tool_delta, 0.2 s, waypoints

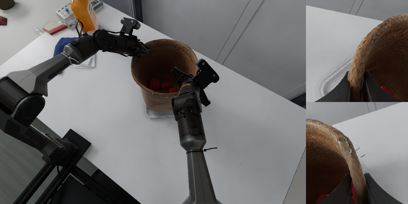R 142 532 300, 27 68 68, 71 33 -62, 15. L -32 542 449, 62 68 40, 74 -32 -60, 14. Camera 762, 0 93 38, 100 0 0

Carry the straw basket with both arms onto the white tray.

R497504511500502500515 L498500507499502498516
